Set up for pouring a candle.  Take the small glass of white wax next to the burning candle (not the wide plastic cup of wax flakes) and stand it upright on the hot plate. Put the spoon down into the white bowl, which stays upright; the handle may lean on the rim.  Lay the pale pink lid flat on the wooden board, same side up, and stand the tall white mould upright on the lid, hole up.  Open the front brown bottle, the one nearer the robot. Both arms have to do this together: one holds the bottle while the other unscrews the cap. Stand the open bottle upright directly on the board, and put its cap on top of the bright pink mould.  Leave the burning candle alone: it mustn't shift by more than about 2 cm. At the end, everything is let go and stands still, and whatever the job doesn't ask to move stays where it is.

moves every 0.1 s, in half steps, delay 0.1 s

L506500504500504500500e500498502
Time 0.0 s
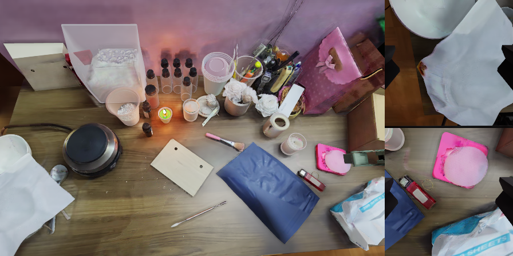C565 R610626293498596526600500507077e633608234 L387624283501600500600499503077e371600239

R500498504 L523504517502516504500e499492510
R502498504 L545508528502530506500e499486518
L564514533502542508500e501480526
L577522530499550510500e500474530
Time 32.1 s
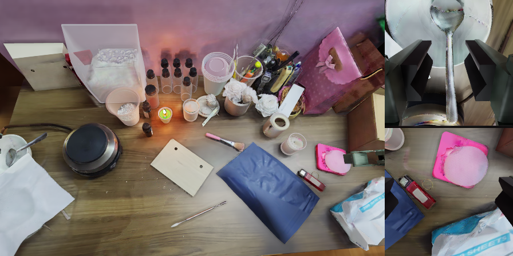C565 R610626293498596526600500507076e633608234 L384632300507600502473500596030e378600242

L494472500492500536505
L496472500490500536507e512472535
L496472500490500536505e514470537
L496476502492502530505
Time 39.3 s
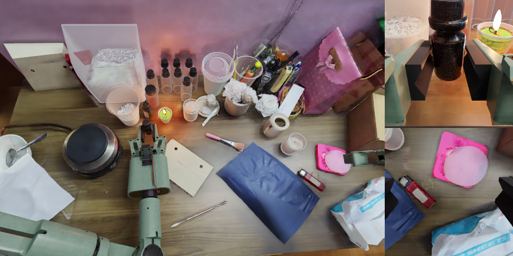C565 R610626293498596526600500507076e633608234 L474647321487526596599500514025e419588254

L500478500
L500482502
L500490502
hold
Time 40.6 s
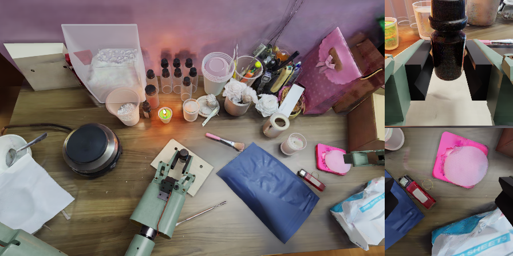C565 R610626293498596526600500507076e633608234 L503645295541525588591500458025e412587257

L518504457498516500490e494502500
L502502492
hold
hold
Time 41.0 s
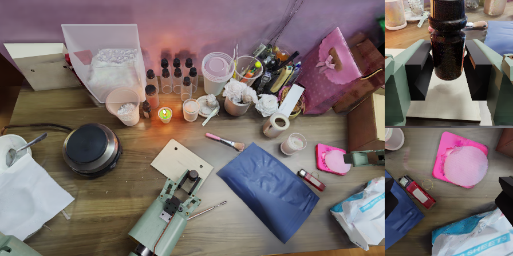C565 R610626293498596526600500507076e633608234 L508647285551527582585499447025e410588256

hold
L500504500
L502508500
L500508500
L500508498
L500508498
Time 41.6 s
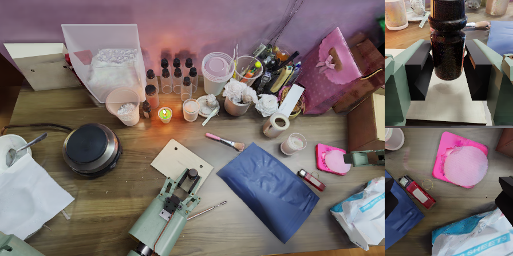C565 R610626293498596526600500507076e633608234 L507647286551526582585500447025e410588256

L500508500
L500508500
L500506500
L500506500
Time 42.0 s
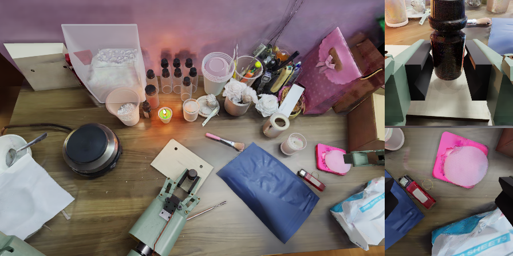C565 R610626293498596526600500507076e633608234 L507649286551526582585500448025e410589256

L500504498
L500504498
L500506500
L500506500
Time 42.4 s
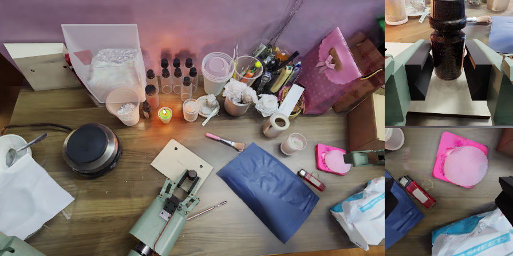C565 R610626293498596526600500507076e633608234 L507650286551526582585500448025e410589255

L500504500
L500504498
L500506500
L502504500
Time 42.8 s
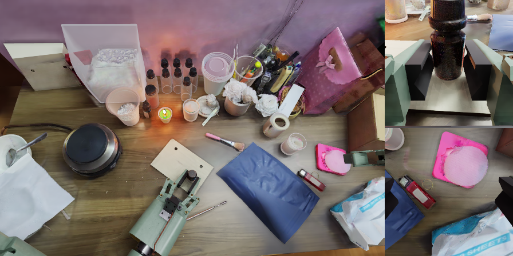C565 R610626293498596526600500507076e633608234 L507651286551526582585500448025e410590255

L500504500
L500504498
L500504498
hold
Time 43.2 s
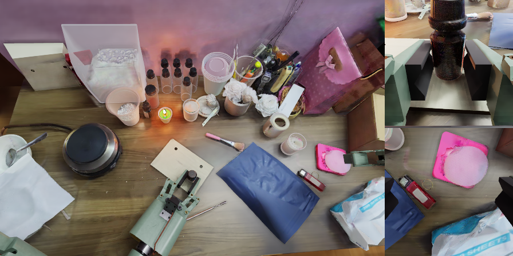C565 R610626293498596526600500507076e633607235 L507652286551526582585500448025e410590255

hold
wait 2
R500504500498490498500
R500510502498482498500
R502516504496474496500
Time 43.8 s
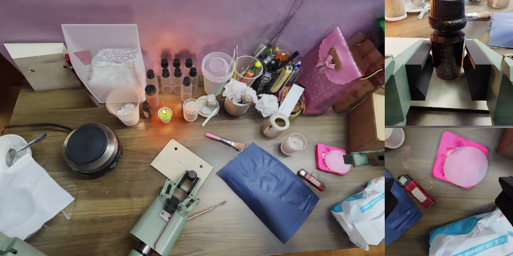C565 R610626294498597526599499512076e634607234 L507652286551526582585500448025e411590255

R502522504494466496500
R502522506494464496500e544486496
R502522506494466494500e544484498
R504522504494466494500
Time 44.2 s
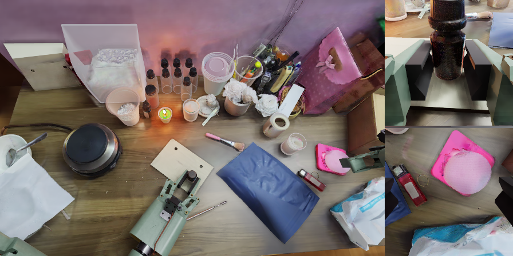C565 R610630295495598522593497536076e640605234 L507652286551526582585500448025e411590255

R504522504496464496500
R504522506496464496500
R502522506494466494500
R502522506494466494500
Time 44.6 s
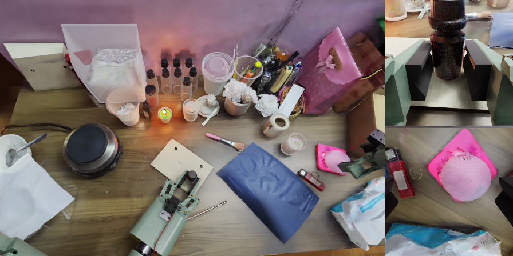C565 R610635296494598516580495560076e646603233 L507652286551526582585500448025e411590255

R502522506494464496500
R504522504494466496500
R502520506494466494500
R502522506494464494500
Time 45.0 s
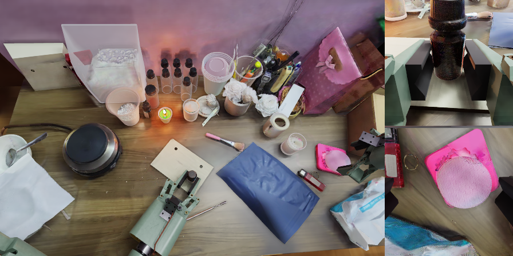C565 R611640296494599510561495579076e650600235 L507652286551526582585500448025e411590255

R502522506496466496500
R504522506496466496500
R502520506494466494500
R502510504496480496500
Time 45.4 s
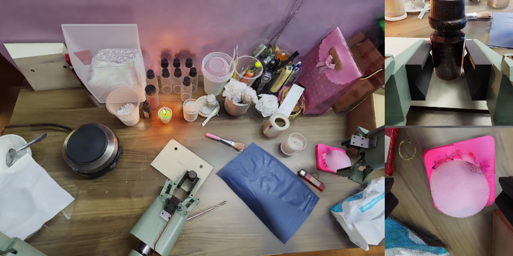C565 R611645298496600505537497593076e652598237 L507652286551526582585500448025e411590255

R502510504498484498500
R502516504496478498500
R500514504496478498500
R500512504498482498500
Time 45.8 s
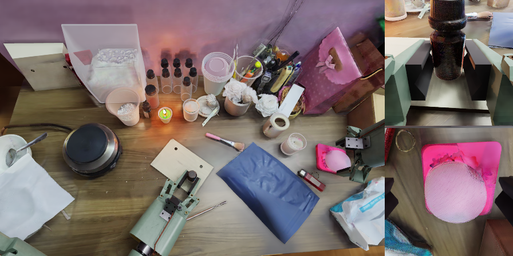C565 R612648298497600502522499598076e653596239 L507652286551526582585500448025e411590255

R502512502498486498500
R502512502498488498500
R500510502498490498500
R500508502500492498500
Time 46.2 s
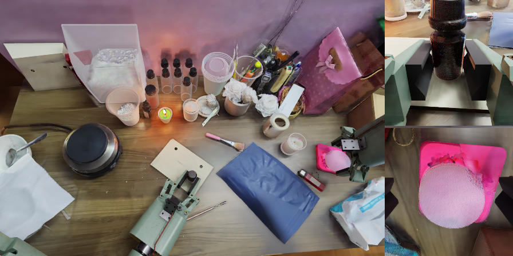C565 R612650299498600500512500599076e653595241 L507652286551526582585500448025e411590255

R500508502500494498500
R500508500498496500500
R500506500498496500500
R500506502
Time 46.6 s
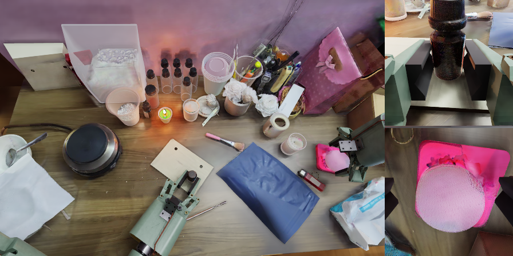C565 R612652299499600500507500600076e653595241 L507652286551526582585500448025e411590255

R500506502500496500500
R500506500
R500504500
R500504500500498498500
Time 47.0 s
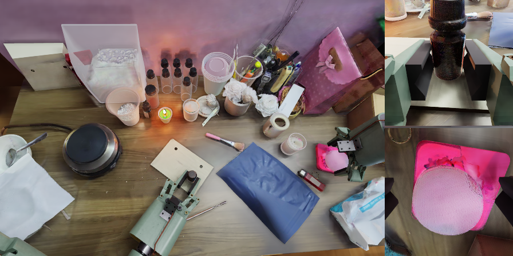C565 R612653300499600500505500600076e653595241 L507652286551526582585500448025e411590255

R500506500500496498500
R500506500
R500504500
R502504500
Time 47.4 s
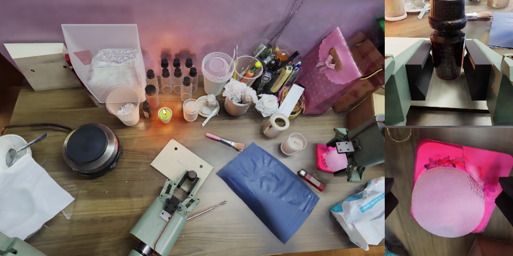C565 R612654299500600500503500600076e653595241 L507652286551526582585500448025e411590255

R500504500
R500506500
R500506500
hold
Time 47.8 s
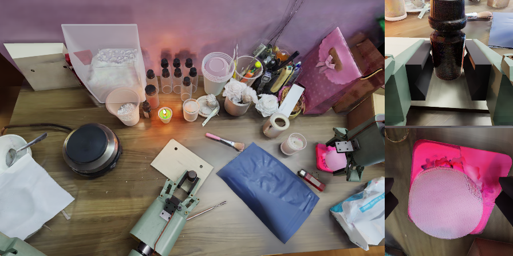C565 R612654300500600500503500600076e653595241 L507652286551526582585500448025e411590255

hold
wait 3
R500504500
R500506500
R500510500500498500500
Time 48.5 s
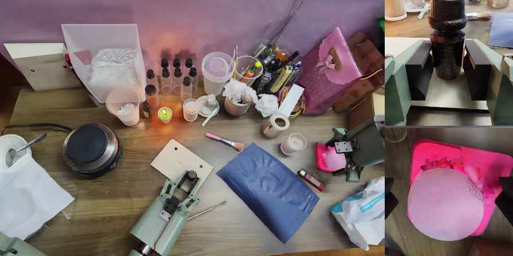C565 R612655300500600500503500600076e653596240 L507652286551526582585500448024e411590255

R500512498
R502512498
R502512498
R506508500
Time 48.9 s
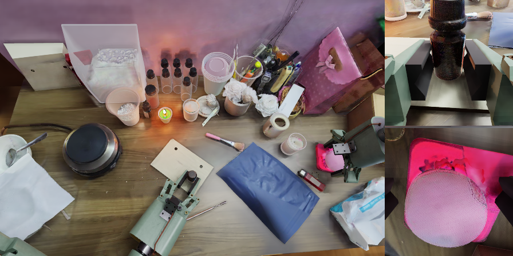C565 R612657300500600500503500600076e653596240 L507652286551526582585500448024e411590255

R512504501
R514502501
R514502499
R512500499
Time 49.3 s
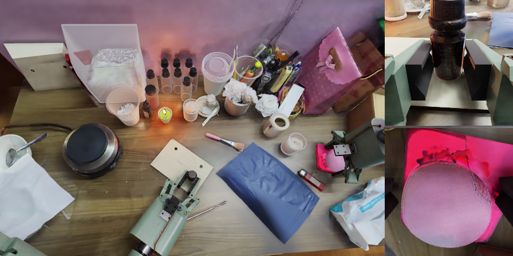C565 R614659300500600500502500600076e654596239 L507652286551526582585500448024e411590255

R510500501
R504500500500498500495
R502500500500498500495
R500500500500500500495
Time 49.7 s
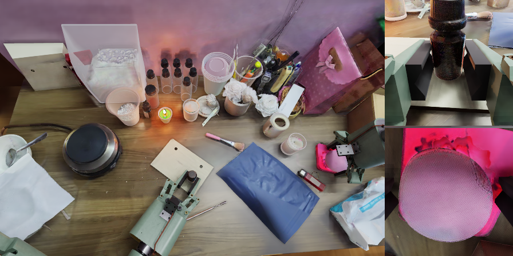C565 R616659300500600500502500600075e655596238 L507652286551526582585500448024e411590255

R500500500500500500492
R500500500500500500492
R500500500500500500492
R500502500500500500492
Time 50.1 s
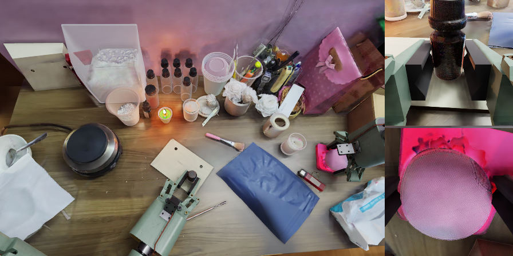C565 R616658300500600501502499600070e655595238 L507652286551526582585500448024e411590255

R500502500500500500495
R500500498500500500495
R500498498498500500506
R500496500
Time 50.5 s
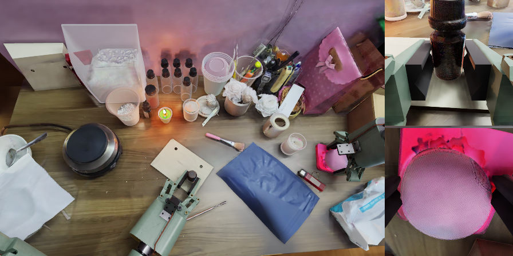C565 R616658300500600501502499600069e655595238 L507652286551526582585500448024e411590255

R500490500
R500484498
R498478500
R496474500
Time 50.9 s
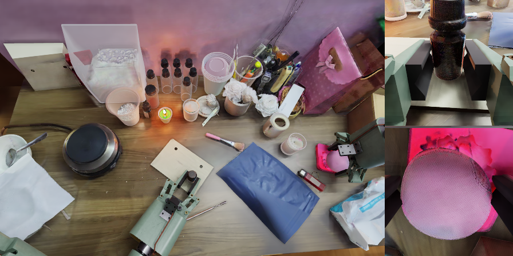C565 R616657299500600499501501600069e655595239 L507652286551526582585500448024e411590255

R490476499
R486476501
R484476501
R484476501
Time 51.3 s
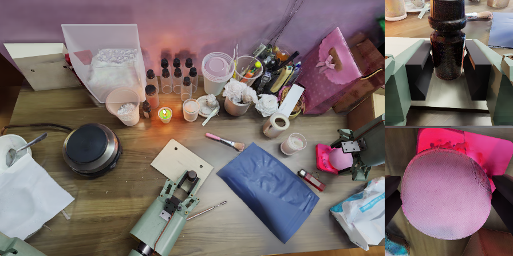C565 R614651299501600499502501600069e654594241 L507652286551526582585500448024e411590255

R484478499
R484478501
R484478501
R484476501
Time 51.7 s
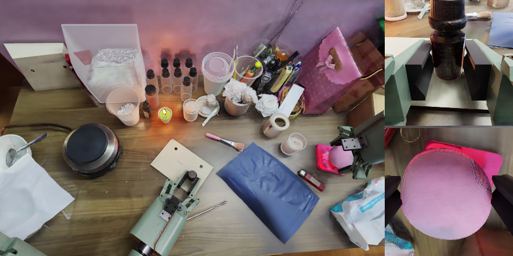C565 R611647299501600499502501600069e652594244 L507652286551526582585500448024e411590255

R484478501
R484478499
R484476499
R484476501
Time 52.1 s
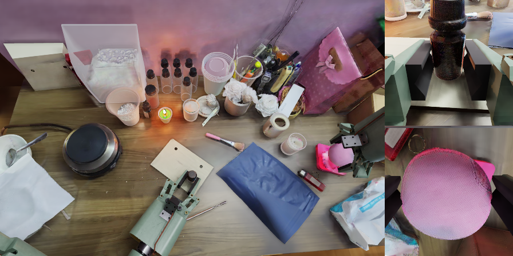C565 R608642299501600499502501600069e650593248 L507652286551526582585500448024e411590255

R484478501
R484478499
R484478499
R484476501
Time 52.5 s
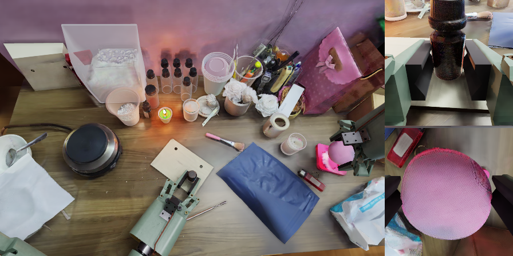C565 R604637299501600499502501600069e647592251 L507652286551526582585500448024e411590255

R484476501
R484478501
R484478501
R482476499
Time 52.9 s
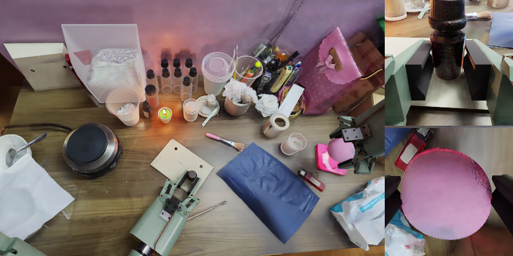C565 R601633299501600499502501600069e644591254 L507652286551526582585500448024e411590255

R482476499
R484478501
R484478501
R484476499
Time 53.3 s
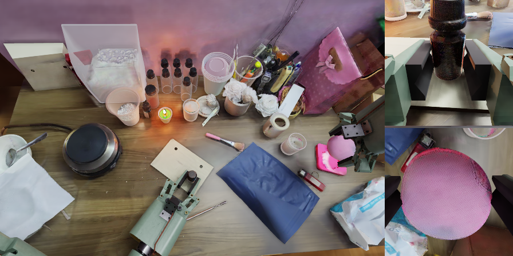C565 R598628299501600499502501600069e641590258 L507652286551526582585500448024e411590255

R486480501
R488486501
R494492500e508490506
Re512492503
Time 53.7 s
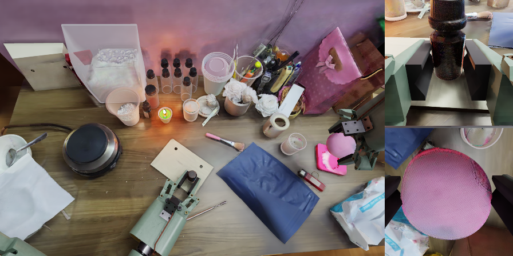C565 R595624299500600499502501600069e638589261 L507652286551526582585500448024e411590255

hold
hold
hold
R488504505500504502500e492504502
R455512520500512506500e468508508
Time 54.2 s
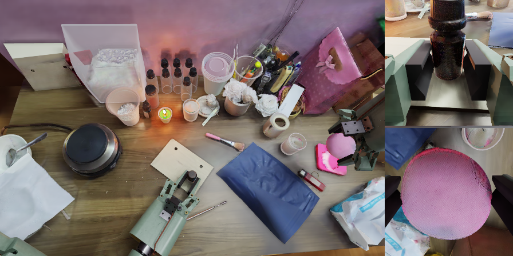C565 R594624299500600499502501600069e637588262 L507652286551526582585500448024e411590255

R412522534497520510500e435512517
R370534543495528514500e403514523
R337542548493532514500e377512524
R314548541491534512500e355506521
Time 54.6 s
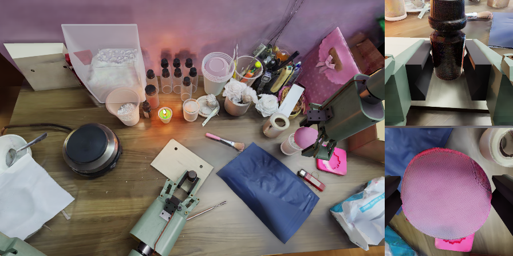C565 R574630307492600497520505598069e623590265 L507652286551526582585500448024e411590255

R296552528490534505500e341498514
R291554509492532500500e334486506
R296552490496528496500e336480492
R311550472498524492500e343474480
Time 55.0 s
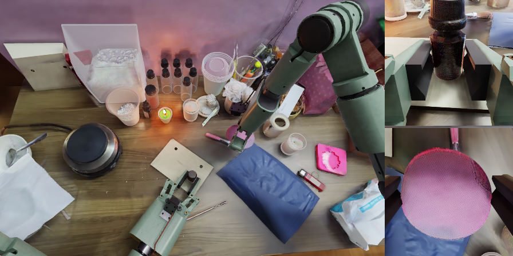C565 R532642311488599494545511589069e591589267 L507652286551526582585500448024e411590255

R334546459501520488500e355468473
R360540453505514486500e375466468
R390532454507510488500e400470465
R424522464507506490500e427476470
